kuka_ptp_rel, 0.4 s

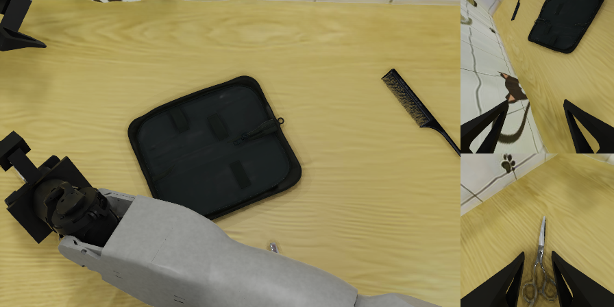R joints -28 -5 73 84 -50 -39 -26, 449 309 34, 42 57 -70, 75 -65 -8, 44. L joints 32 33 -19 -66 -11 -39 87, 668 280 138, 4 -69 -73, -75 46 -47, 89. Camera 161 18 1003, 33 1 -94, 3 -100 0

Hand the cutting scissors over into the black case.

R: PTP_REL {A1 -1.23, A2 0.22, A3 2.10, A4 -2.93, A5 -0.91, A6 2.91, A7 1.04}
R: GRIP(45.4)
L: GRIP(89.9)
